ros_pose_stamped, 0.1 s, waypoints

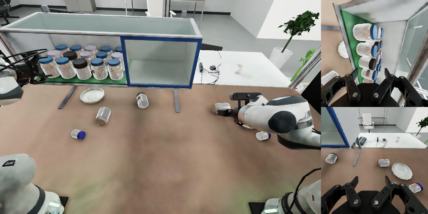R 405 -329 260, 75 -1 -66, 3 -100 4, 88. L 553 613 398, 90 -29 -34, 35 -1 94, 87. Camera -144 34 822, 71 -1 -71, 2 -100 3
right_pose: {position: {x: 0.4046, y: -0.3293, z: 0.2601}, orientation: {x: 0.912, y: 0.019, z: 0.410, w: 0.012}}
right_gripper: {position: 0.0878}
left_pose: {position: {x: 0.5533, y: 0.6134, z: 0.3982}, orientation: {x: 0.637, y: 0.513, z: 0.315, w: 0.482}}
left_gripper: {position: 0.0874}

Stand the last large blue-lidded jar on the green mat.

right_pose: {position: {x: 0.4046, y: -0.3293, z: 0.2600}, orientation: {x: 0.910, y: 0.019, z: 0.415, w: 0.016}}
left_pose: {position: {x: 0.5502, y: 0.6091, z: 0.3996}, orientation: {x: 0.731, y: 0.420, z: 0.371, w: 0.388}}
left_gripper: {position: 0.0878}
